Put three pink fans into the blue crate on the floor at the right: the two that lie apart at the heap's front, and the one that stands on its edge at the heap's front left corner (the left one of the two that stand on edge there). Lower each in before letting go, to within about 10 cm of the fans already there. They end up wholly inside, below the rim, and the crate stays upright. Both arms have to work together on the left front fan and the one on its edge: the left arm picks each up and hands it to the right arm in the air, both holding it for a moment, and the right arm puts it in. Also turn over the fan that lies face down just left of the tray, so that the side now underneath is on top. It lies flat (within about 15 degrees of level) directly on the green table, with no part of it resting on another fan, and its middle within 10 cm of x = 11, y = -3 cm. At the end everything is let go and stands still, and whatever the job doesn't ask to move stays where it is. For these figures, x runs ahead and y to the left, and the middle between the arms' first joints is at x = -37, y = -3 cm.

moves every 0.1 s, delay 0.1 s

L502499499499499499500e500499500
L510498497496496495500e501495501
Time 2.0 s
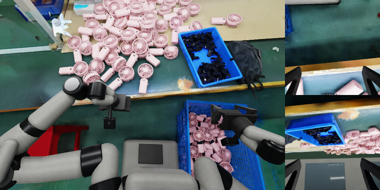C568 R575624289503562578400500503089e608639196 L466649295502600501400502504089e403600238

L518495495492492492500e503489503
L525491495489488489500e505483504
L529488498486483486500e507478505
L532485502484477485500e509473505
L533484508484472486500e512469505
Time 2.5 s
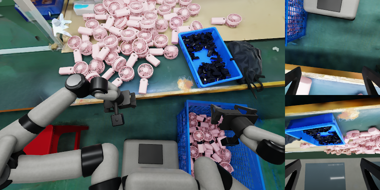C568 R575624289503562578400500503089e608639196 L477645293520597485403516481089e406593239

L530483516484468487500e515466504
L524484525484464488500e518465504
L516487535485459490500e520465503
L506492541487456494500e522465502
L493496544488454498500e525465500
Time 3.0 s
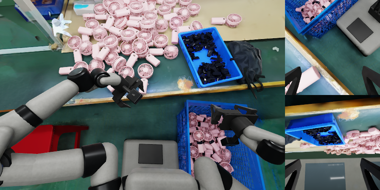C568 R575624289503562578400500503089e608639196 L489638304552584481441519422089e414576241

L480500544490454501500e526466499
L468503541491454504500e527469498
L459504534492455506500e527472497
L453504526493457508500e527474496
L451502517494461509500e526477495
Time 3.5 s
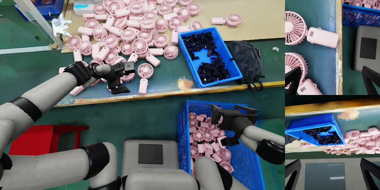C568 R575624289503562578400500503089e608639196 L477639323552585510518500402089e427561240

L452501509495466509500e524481495
L457499503496471509500e521484496
L464498499497476508500e517488496
L473497498498482506500e513491497
L482498499499489504500e508495498
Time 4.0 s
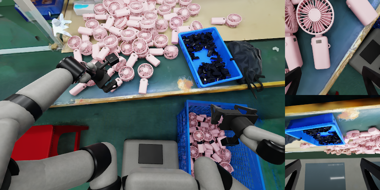C568 R575624289503562578400500503089e608639196 L457639326530592524565498424089e437553238

L491499500500495502500e503498499
L495499501
L497499501
L497499501
L497500501
L497500501
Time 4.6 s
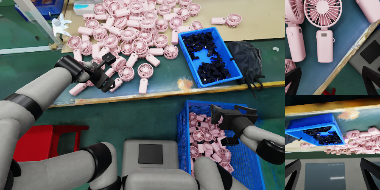C568 R575624289503562578400500503089e608639196 L454639326527593525569499428089e439552237

L497500500
hold
hold
hold
hold
R497499502500500502500 L499506502500500500473
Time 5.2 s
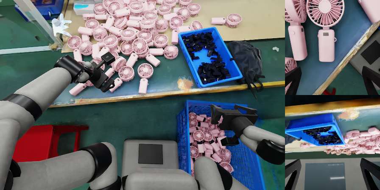C568 R575624289503562578400500503089e608639196 L453638326526593525570500429089e438552238

R494497503499500503500 L499512503499500500473
R492496504498499504500 L498519504499501499485e480516510
R492496505498499504500e504500514 L498525505e476520513
R491495506498500505500e504501515 L499526506
R488490506500500505500 L499526505499500498500
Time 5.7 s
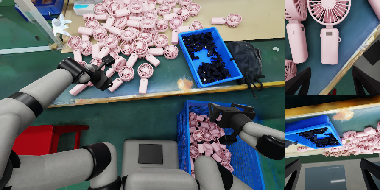C568 R572624291498565576400493503089e609638199 L452645328526593525571499429061e433557241

R487491506500500506500 L501525507
R487494506498499506500 L502525507499501499500
R486494506498498506500 L505525506e488519515
R486493506498499506500 L505525506e488520514
R486492506498499507500 L506522504
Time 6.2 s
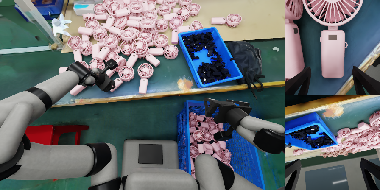C568 R566620294491566575401484503089e611635204 L453657331526593524570498429061e430563249

R486492507498499507500 L505519503
R487492507498499507500 L505513505
R486492506499499506500 L504512504
R487491507499499507500 L503510502
R486492506498498507500 L503507502e494509503
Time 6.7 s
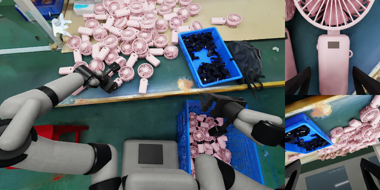C568 R560617297484566573404473503089e613631208 L454665333527593523570498429061e428568253

R486492506498498507500 L503503502500500499460e493508501
R486491507498499507500 L501502501500500499460
R487492507498499507500 L500501500500500499460
R487492506498499507500 L500501500500500500460
R487492506498499507500 L500501500500500500460
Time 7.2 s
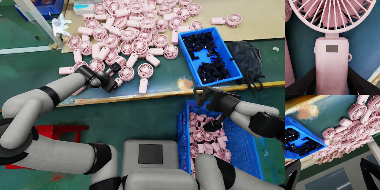C568 R553614301475567570407462502089e614627212 L455666333527593523570497429043e427570254

R487491507499499506500 L500501500500500500460
R487491507499499507500 L503495497
R486491506498499507500 L506489494
R487492507498499507500 L506485494
R486491507498499507500 L505480498
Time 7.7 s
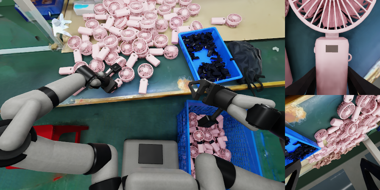C568 R547610304467565568412452503089e615622215 L456664331526594522570497429043e427569252

R487492506498499507500 L503475498
R487491506499499506500 L503471497e499491485
R487491507498499507500 L508470496501502497490e498491484
R487491507498499507500 L510470496501503496490
R487492507498499507500 L513471495501505495490
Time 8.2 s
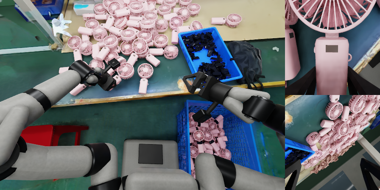C568 R540607307458563566418443503089e616618219 L456653330527593524570498429043e427565247

R487492506498499506500 L514473495501505495490
R487491507498500507500 L519476495500507493490
R487491507499500507500 L521477495500508492490
R487492507499499507500 L522477495501508491490
R487492507498499507500 L522475496502508491490
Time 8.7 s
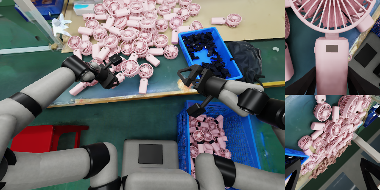C568 R534603310451560564425434504089e615614223 L463642327538590520563490423043e426563242

R487491507498499506500 L523475496502509491490
R487491507498499506500 L523476496501509491490
R488491507498500507500 L523476497501509491490
R488492507498500507500 L522475497502509492490
R487492507498499507500 L522475496502509491490
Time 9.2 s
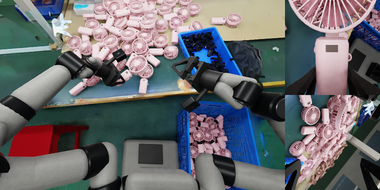C568 R528600314444556561433426506089e615609227 L473632325553584514550483415043e424563239

R487492508498499507500 L521474496502508491490
R487492507498500506500e496496510 L521474496501508491490
R488492507499500506500e496497510 L521475496501508492490
R493499505498499504500 L515483497501506494490
R496502505497500503500 L512488497500505494490
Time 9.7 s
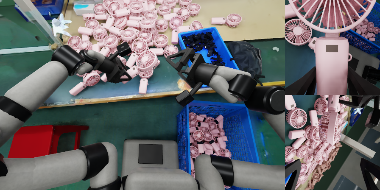C568 R522595316438551560440420506089e613606231 L482622323564576508537479409043e424563238

R496497503499500503500 L513487497500505494490
R496497503499500503500 L513485497501505495490
R497498503 L510488497500504495490
R498498503 L508491497500503496490
R498498503499500503500 L507492498500503497490
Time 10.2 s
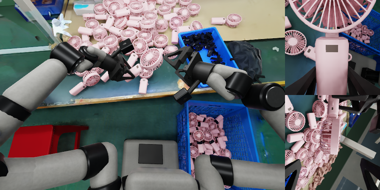C568 R520595317436550558443418507089e613605232 L486617323569572505530478407043e424564239

R498497503500500503500 L508492497500503497490
R499498504 L507492498500503497490
R498499503499500502500 L507493497500503497490
R498499504 L507493497500502497490
R498499504 L507493497500502497490
